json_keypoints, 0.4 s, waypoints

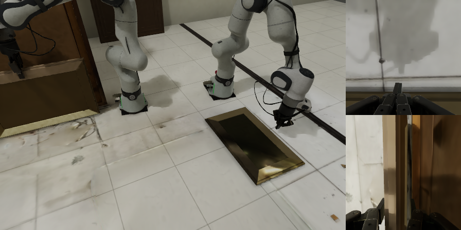R 41 -823 349, 5 -1 -100, -99 -14 -5, 40. L 429 455 49, -1 -3 -100, 99 15 -1, 0. Camera 1116 -327 899, -73 18 -66, 24 97 0
{"right": {"points": [34.8, -821.4, 468.7, 71.0, -818.5, 350.4, 11.3, -827.2, 347.3]}, "left": {"points": [430.3, 458.7, 168.8, 439.3, 456.2, 48.8, 419.5, 453.3, 49.0]}}

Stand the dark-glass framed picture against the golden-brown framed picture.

{"right": {"points": [35.4, -817.3, 461.4, 74.7, -811.6, 344.2, 15.2, -821.5, 339.4]}, "left": {"points": [430.3, 458.7, 168.8, 439.4, 456.2, 48.8, 419.4, 453.3, 49.0]}}
